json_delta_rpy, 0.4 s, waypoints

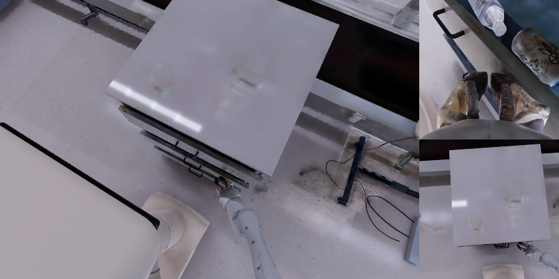R 324 -116 -420, 44 69 -58, 84 -54 0, 3. Camera 192 -141 657, 25 14 -96, 50 -87 0

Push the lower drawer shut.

{"arm": {"position": {"x": -49.7, "y": -23.2, "z": 42.8}, "rotation": {"roll": 0.0, "pitch": 0.0, "yaw": 0.2}, "grip": 0.34}}
